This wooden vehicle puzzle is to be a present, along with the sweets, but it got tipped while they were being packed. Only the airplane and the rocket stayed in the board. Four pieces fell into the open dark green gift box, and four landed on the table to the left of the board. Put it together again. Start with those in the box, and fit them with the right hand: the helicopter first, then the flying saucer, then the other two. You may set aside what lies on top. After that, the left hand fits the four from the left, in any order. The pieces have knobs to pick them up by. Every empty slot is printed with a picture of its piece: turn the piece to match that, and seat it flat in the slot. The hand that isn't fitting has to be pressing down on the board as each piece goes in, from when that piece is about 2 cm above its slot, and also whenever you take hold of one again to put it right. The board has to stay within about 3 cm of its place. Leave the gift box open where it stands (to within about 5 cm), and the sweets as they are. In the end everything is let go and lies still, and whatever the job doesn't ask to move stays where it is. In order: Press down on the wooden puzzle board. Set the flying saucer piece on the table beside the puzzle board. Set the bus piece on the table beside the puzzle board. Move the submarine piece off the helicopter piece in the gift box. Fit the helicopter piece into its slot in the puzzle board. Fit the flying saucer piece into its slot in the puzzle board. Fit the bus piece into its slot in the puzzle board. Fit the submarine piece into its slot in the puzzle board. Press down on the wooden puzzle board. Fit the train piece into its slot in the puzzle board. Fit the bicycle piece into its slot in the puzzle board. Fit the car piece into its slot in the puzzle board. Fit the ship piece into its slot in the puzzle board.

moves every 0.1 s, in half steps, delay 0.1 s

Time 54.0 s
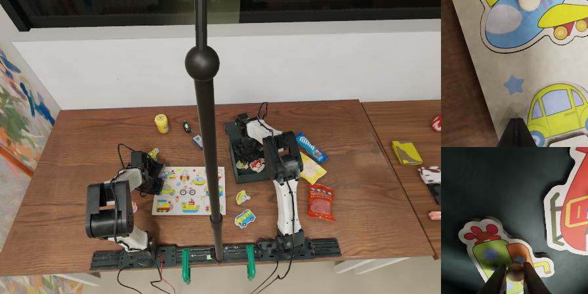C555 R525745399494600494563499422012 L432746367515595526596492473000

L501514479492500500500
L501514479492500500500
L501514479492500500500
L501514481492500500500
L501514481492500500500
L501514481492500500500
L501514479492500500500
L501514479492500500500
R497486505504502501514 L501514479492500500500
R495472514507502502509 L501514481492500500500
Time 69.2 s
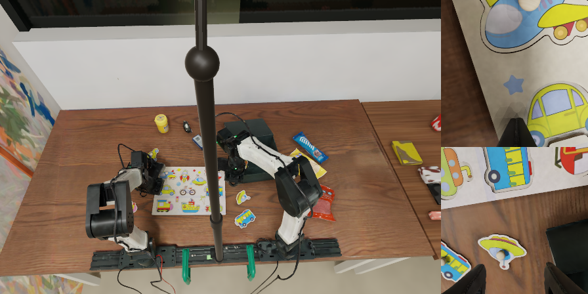C555 R511724365494600496518505598040 L432746367515595526596492473000

R550464476508534498500 L501514481492500500500
R540484487510538499500 L501514479492500500500
R537508492508542500500 L501514479492500500500
R532536496505544497500 L501514479492500500500
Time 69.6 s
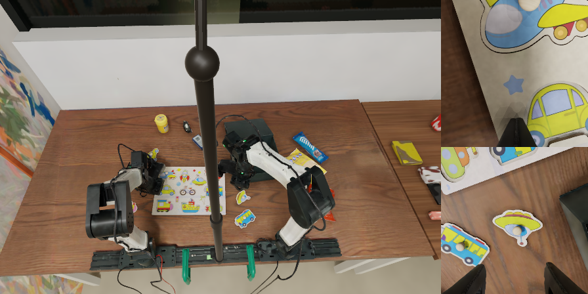C555 R518722359496600497534504594040 L432746367515595526596492473000

R522552505505544497500 L501514481492500500500
R517554508505538495500 L501514481492500500500
R516556506503536495500 L501514481492500500500
R514554507503532495500 L501514481492500500500
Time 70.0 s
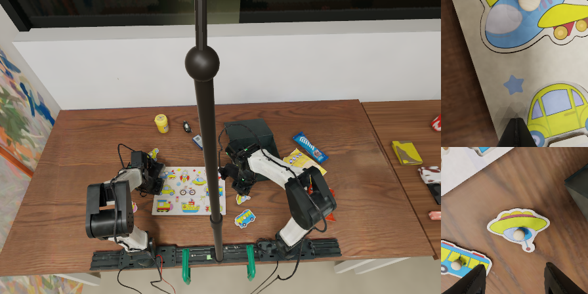C555 R520732358497600499551503586040 L432746367515595526596492473000

R512546507503528495500 L501514481492500500500
R510536508503526495500 L501514479492500500500
R509522510503520497500 L501514479492500500500
R509518512503516497500 L501514479492500500500
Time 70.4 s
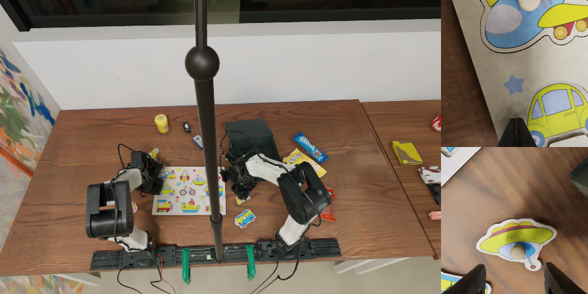C555 R521740358499600498562502578040 L432746367515595526596492473000

R509514512504512499500 L501514481492500500500
R509514512504510499500 L501514481492500500500
R509514512504510499500 L501514479492500500500
R505512509506506498500 L501514481492500500500
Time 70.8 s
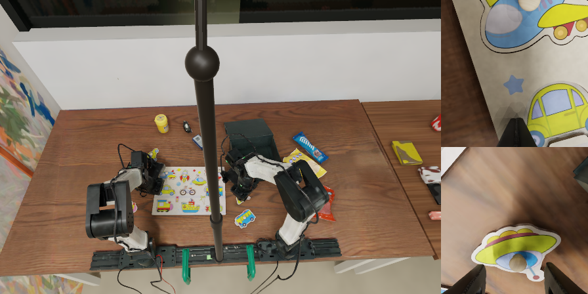C555 R521744358499600498565502576040 L432746367515595526596492473000

R502510506 L501514481492500500500
R502504506504502499500 L501514479492500500500
R502500508 L501514481492500500500
R503498510 L501514481492500500500
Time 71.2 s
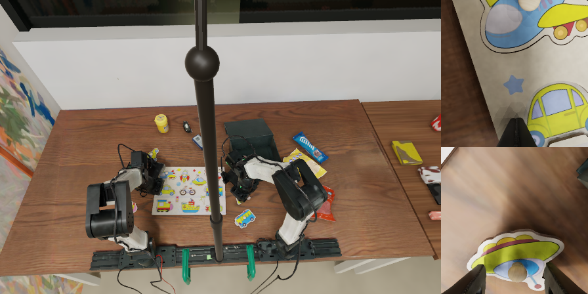C555 R521746358499600498567502574040 L432746367515595526596492473000

R501498510 L501514481492500500500
R501498510 L501514481492500500500
R500496508 L501514479492500500500
R502496508 L501514479492500500500
R502496506 L501514481492500500500
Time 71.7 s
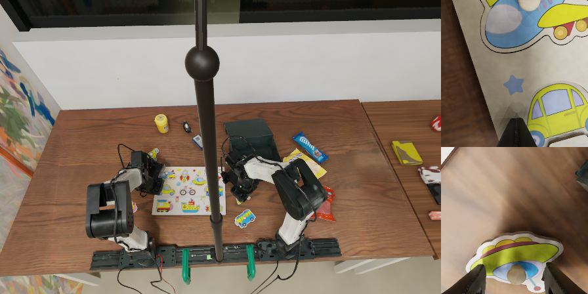C555 R521746358499600499567502574040 L432746367515595526596492473000

R502496506 L501514481492500500500
R501496504 L501514481492500500500
R501496504 L501514479492500500500
R501496504 L501514479492500500500
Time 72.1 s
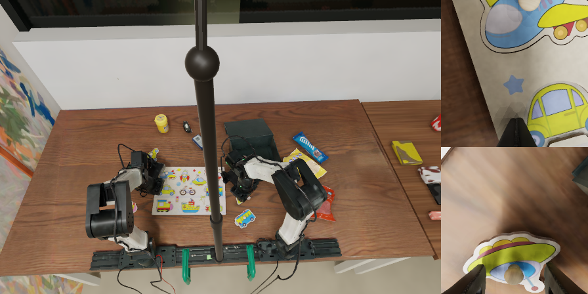C555 R521746358500600499567501574040 L432746367515595526596492473000

R499496502 L501514481492500500500
R499496502 L501514481492500500500
R499496502 L501514479492500500500
R499496502 L501514481492500500500
L501514481492500500500
L501514479492500500500
L501514481492500500500
L501514481492500500500
L501514481492500500500
L501514479492500500500
L501514481492500500500
R501500502500500500460 L501514481492500500500
R501500502500500500460 L501514481492500500500
